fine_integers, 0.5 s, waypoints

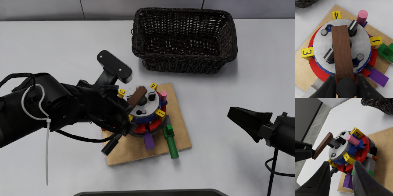R 235 -173 207, 58 77 -26, 40 -55 -74, 24. L 265 52 181, 40 -41 -82, -68 -73 3, 18. Camera -9 9 698, 50 -1 -87, -1 -100 1
23509,-17284,20703,-19361,-528,-9295,2351,26541,5200,18065,25930,-10148,8012,1788

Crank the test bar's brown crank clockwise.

23505,-17286,20718,-19364,-537,-9306,2358,26894,5526,17886,25999,-10333,8036,0
